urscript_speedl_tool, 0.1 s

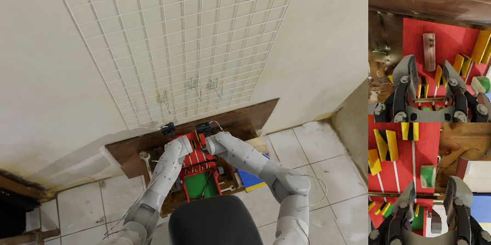R 119 1290 435, -8 97 24, 95 -1 32, 46. L -27 1299 456, 1 92 38, 89 -18 41, 41. Camera 1481, -1 91 41, 100 1 0

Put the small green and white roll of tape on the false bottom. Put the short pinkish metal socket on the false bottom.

speedl(in_tool([0.003, 0.001, 0.029, 0.00, 0.00, 0.00]), a=5) # right
rq_move(163) # right
speedl(in_tool([0.008, -0.007, 0.037, 0.02, 0.02, 0.00]), a=5) # left
rq_move(173) # left
